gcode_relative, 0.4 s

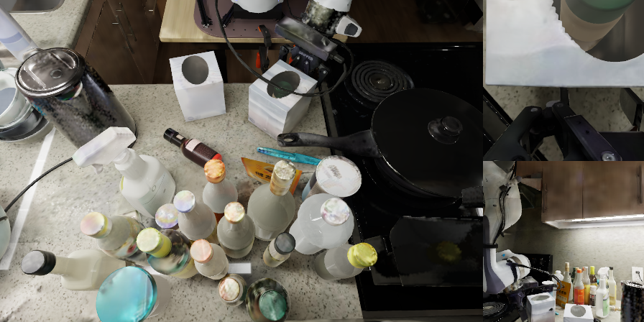R 443 82 40, 27 -23 -93, -64 -77 1, 56. Camera 936 -54 592, -45 0 -90, 0 100 0

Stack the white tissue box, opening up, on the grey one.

G91 G1 X-43.0 Y12.5 Z31.9 A2.9 B-1.3 C-12.2 S46.5
